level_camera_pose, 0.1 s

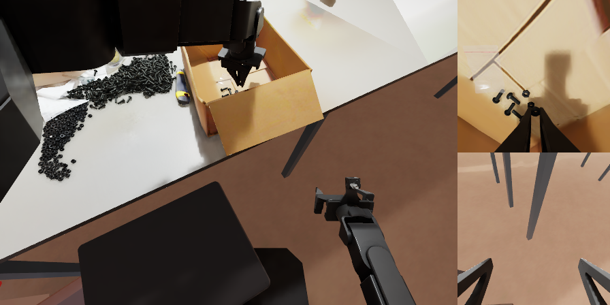R 317 590 203, 11 56 82, 99 -14 -4, 99. L 31 391 447, 1 100 0, 93 -1 -37, 9. Base. Camera 455, -1 87 50, 100 1 0
R579648301511556582599486496099 L508598362501600500593499463009 B500500500

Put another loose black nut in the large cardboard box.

L508600362501600500593499463000
